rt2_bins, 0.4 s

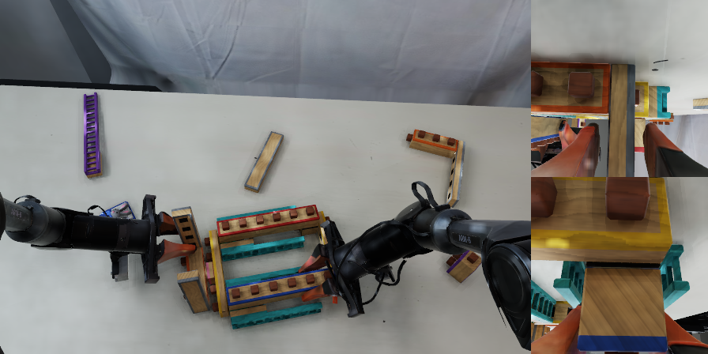R 245 -76 50, -17 69 -71, -97 -24 0, 31. L 315 149 51, 19 -84 -50, 97 22 -1, 28. Camera -7 -9 758, 55 3 -83, 5 -100 0

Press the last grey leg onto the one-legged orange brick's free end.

0 128 128 128 128 128 128 255 129 131 128 129 127 130 179
